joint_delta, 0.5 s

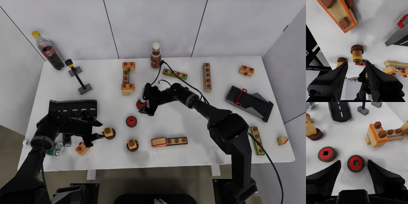R joints 30 123 -86 54 39 -88, 385 53 31, 11 69 -71, 98 -18 -1, 75. L joints 8 76 -45 -34 61 -83, 240 231 83, 13 -48 -87, 97 26 0, 46. Camera 2 13 852, 43 -1 -90, -2 -100 0

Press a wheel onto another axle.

R506522493517485482499 L500500500500500500501
